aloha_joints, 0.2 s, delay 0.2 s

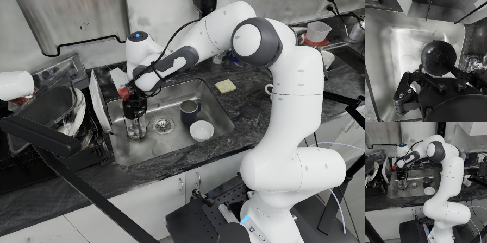R joints -27 37 46 -108 -35 138 130, 636 181 209, 8 6 -100, 99 -9 7, 88. Camera -153 403 997, 57 -32 -75, -49 -87 0
[-0.469, 0.648, 0.801, -1.880, -0.604, 2.404, 2.262, 1.00]

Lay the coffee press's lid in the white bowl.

[-0.473, 0.636, 0.811, -1.887, -0.599, 2.401, 2.260, 0.99]
